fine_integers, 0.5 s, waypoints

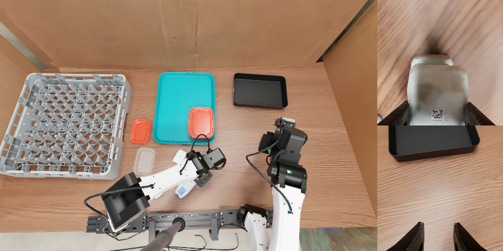R 286 -341 234, 68 -22 -70, -29 -96 2, 21. L 179 -70 54, 2 -4 -100, -73 -68 1, 44. Camera 54 -33 945, 37 0 -93, -4 -100 -1
28562,-34094,23418,27542,-3983,11504,2121,17940,-7040,5387,28587,-12385,527,4391

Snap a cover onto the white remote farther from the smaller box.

28565,-34035,23346,27627,-3963,11377,2226,18578,-6832,3942,28829,-12484,195,0
